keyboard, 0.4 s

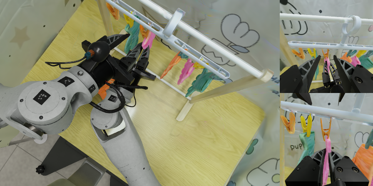R 22 535 221, 44 -2 90, 89 -13 -44, 7. L -19 441 185, 59 40 70, 78 -6 -62, 44. Camera 800, 0 99 11, 100 0 0

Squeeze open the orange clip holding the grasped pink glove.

R> x7 L> x1
